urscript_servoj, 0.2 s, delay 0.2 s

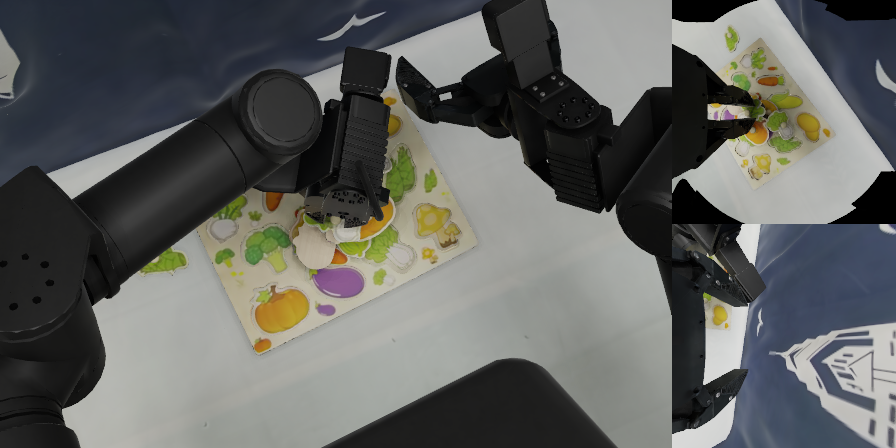R joints 1 -17 -8 -143 -48 83 -25, 473 -220 204, 79 12 -60, 15 -99 1, 108. L joints -75 3 -101 -69 148 48 70, 371 -58 47, 2 7 -100, -50 -86 -7, 25. Camera 141 32 1088, 20 -8 -98, -36 -93 0
servoj([0.0119, -0.2952, -0.1451, -2.4914, -0.8319, 1.4414, -0.4329]) # right
rq_move(0) # right
servoj([-1.3118, 0.0611, -1.7563, -1.2095, 2.5799, 0.8434, 1.2214]) # left
rq_move(197) # left

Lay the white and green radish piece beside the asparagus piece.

servoj([-1.3091, 0.0585, -1.7590, -1.2021, 2.5776, 0.8492, 1.2161]) # left
rq_move(194) # left
